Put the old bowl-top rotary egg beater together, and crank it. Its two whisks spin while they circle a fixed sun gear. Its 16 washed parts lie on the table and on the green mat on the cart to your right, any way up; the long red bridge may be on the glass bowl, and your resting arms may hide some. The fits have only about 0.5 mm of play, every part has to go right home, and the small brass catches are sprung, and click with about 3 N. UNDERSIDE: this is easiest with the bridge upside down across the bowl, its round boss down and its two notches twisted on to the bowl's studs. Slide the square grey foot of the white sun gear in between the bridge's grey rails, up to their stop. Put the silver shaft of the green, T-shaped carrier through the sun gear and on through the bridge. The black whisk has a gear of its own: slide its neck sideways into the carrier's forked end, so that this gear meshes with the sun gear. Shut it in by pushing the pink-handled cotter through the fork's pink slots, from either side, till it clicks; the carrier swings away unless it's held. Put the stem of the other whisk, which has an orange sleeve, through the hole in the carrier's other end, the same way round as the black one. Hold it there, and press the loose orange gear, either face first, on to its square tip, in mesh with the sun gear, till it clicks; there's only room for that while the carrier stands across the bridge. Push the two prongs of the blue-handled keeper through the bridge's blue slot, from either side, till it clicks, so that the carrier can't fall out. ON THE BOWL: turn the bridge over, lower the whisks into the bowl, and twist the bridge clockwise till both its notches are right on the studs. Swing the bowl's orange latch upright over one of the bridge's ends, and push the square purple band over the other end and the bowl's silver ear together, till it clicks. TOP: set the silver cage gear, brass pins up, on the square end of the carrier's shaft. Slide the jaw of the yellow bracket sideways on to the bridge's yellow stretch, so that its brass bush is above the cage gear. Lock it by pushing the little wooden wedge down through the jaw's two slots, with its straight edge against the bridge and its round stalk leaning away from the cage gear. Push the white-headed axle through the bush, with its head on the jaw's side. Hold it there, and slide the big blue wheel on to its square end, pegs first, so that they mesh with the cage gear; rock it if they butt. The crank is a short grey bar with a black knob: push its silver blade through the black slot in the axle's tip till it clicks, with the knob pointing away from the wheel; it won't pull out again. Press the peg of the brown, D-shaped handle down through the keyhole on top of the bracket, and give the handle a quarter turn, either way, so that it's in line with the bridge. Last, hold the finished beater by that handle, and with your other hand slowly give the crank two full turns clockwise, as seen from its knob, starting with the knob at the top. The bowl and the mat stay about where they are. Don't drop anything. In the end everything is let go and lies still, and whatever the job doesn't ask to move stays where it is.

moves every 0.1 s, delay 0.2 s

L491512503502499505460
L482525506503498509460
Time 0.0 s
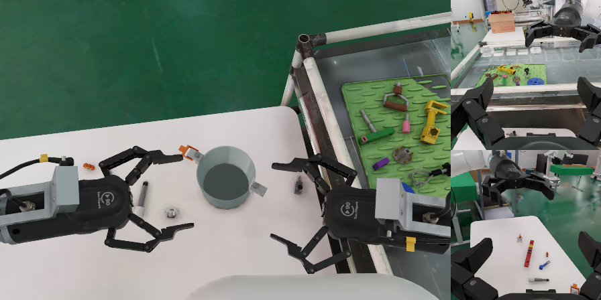C567 R511630285402511518518494598096e612631217 L488630289598507520519505402097e383633219

L484521505502498508460
L484521504502498508473
L481525505504498510485
L477531506504498511494e490484495
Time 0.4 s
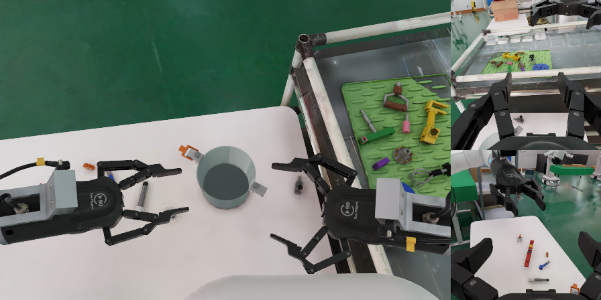C567 R511630285402511518518494598096e612631217 L482638290596516522521510403051e381631217

L485519504502499507500e492486497
L484518506501499507500
L481522507503499508500
L477530507503498511500
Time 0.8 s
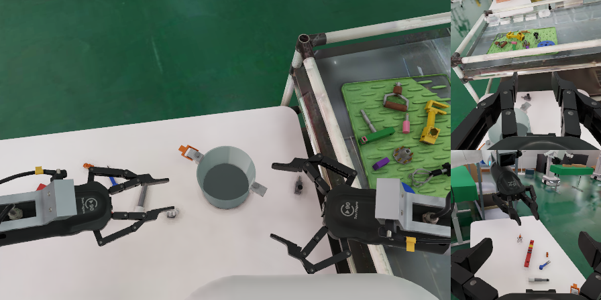C567 R511630285402511518518494598096e612631217 L475647292593527525521516404041e378626216

L485519504502499507500
L485519505502499507500
L481524506502499508500e495489499
L476530507503499510500e494488498
